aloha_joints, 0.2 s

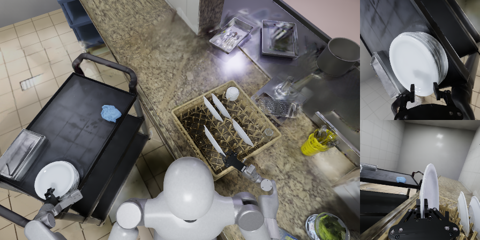R joints -42 25 24 -120 38 -26 60, 292 -189 219, 57 79 22, 74 -61 28, 6. L joints 70 24 -88 -110 11 -19 -62, 108 652 174, 58 31 -75, -67 -35 -66, 40. Camera -91 37 1308, 47 -1 -88, -2 -100 0
[1.226, 0.427, -1.533, -1.926, 0.184, -0.336, -1.076, 0.56, -0.732, 0.444, 0.414, -2.088, 0.661, -0.450, 1.039, 0.09]

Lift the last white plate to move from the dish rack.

[1.244, 0.445, -1.570, -1.927, 0.153, -0.320, -1.107, 0.57, -0.718, 0.458, 0.398, -2.083, 0.700, -0.484, 1.043, 0.00]
